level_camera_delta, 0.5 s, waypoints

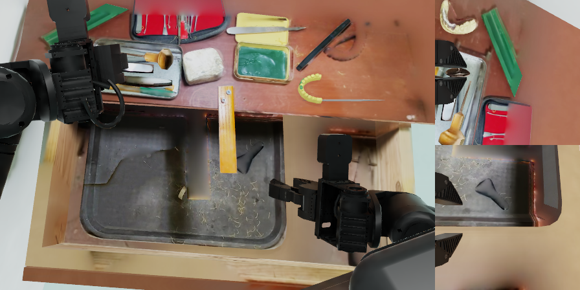R 190 999 0, -26 95 19, 97 26 4, 42. L -143 846 209, -3 96 28, 99 -1 12, 14. Camera 1056, 5 100 8, 100 -5 0

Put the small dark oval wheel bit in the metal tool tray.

R499509501500500500501 L500500500500500500512
